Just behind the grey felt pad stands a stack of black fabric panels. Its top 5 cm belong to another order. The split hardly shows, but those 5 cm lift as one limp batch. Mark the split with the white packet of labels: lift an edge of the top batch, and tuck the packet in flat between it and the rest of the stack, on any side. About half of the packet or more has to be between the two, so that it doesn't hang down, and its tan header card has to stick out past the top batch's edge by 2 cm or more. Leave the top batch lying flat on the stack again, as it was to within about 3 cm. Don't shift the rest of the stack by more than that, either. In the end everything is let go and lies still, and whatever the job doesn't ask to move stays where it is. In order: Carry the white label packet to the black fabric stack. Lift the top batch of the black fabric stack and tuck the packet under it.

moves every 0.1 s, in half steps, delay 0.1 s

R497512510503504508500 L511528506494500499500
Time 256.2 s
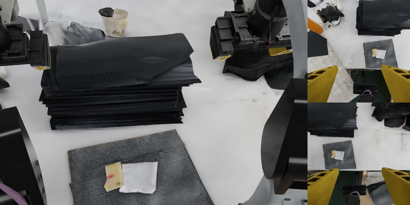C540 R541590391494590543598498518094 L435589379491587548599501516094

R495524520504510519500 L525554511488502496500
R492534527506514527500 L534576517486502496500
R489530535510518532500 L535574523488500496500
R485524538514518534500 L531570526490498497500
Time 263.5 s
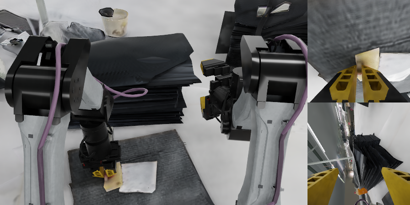C540 R531641441461520590508598481094 L468685394507600500599493508008

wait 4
L498476498500498500492
L498452498500496500492
L500424502511484493492
L501398506520472487492
L502384512529462482492
L504384517529458478492
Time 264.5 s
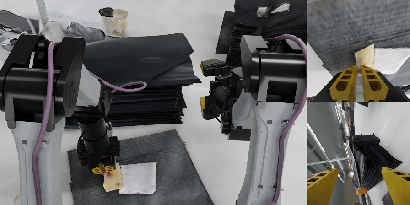C540 R531641441461520590508598481094 L469677392509599505599490513008

L500392516529454476492
L500396512528454473492
L502394514528454473492
L503390521532454474492
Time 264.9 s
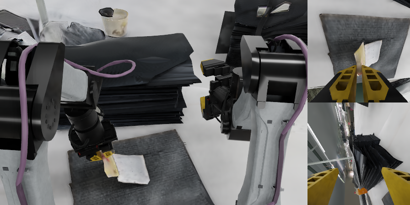C540 R531641441461520590508598481094 L468660392517596522592477531008

L505394525532452472492
L505402527532452472492
L505410537532452472492
L506412547534452472492
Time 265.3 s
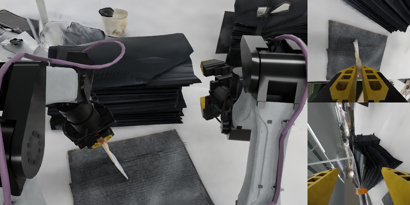C540 R531641441461520590508598481094 L469648394520591537581463545008

L511416556536454473492
L512416562538454473492
L515418569540454475492
L517418573542454475492
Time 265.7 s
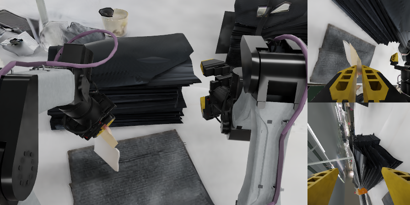C540 R531641441461520590508598481094 L470642398521584549568451555008

L514418577544452476492
L512414578546450476492
L510412580546450474492
L509410582548450474492
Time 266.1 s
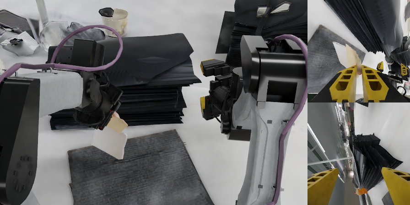C540 R531641441461520590508598481094 L473637405517576563551439560008

L507412582546450474492
L507414582546450474492
L507414582546448474492
L507402584548448472492
